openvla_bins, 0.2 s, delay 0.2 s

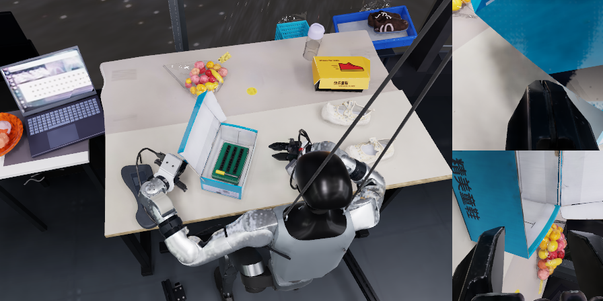R 151 2 1126, -84 -2 55, -41 -64 -65, 39. L -129 39 1103, 48 -47 74, 81 56 -17, 0. Camera 1088, 0 -55 -84

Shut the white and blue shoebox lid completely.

128 128 128 128 128 128 116 152 135 127 134 134 145 0
